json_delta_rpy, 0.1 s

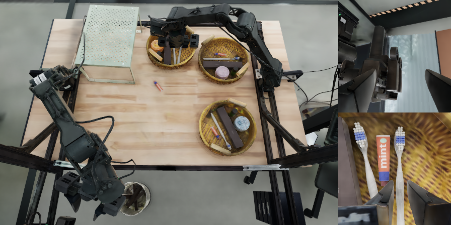R 210 -66 30, 33 -17 -93, -15 -98 13, 15. L -513 224 218, -74 31 -60, -38 -93 -2, 56. Camera -438 -11 854, 34 0 -94, 0 -100 0

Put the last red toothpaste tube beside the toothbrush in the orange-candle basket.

{"right": {"position": {"x": 0.0, "y": -0.4, "z": 14.9}, "grip": 0.52}, "left": {"grip": 0.70}}
